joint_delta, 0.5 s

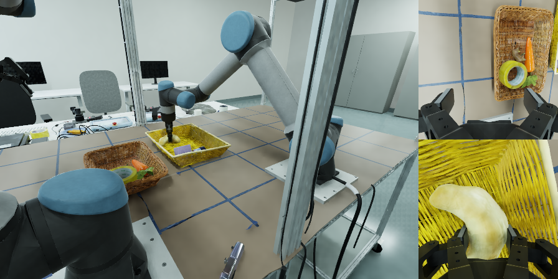R joints -160 -50 90 -137 -97 -49, 627 -35 37, 16 -7 -98, 91 -37 18, 44. L joints -168 -96 103 -93 -111 12, 406 501 327, 0 -36 -93, 1 -93 36, 85. Camera -343 355 440, 77 -52 -38, -56 -83 0

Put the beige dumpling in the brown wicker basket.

R500424454623500500460 L500500500500500500501
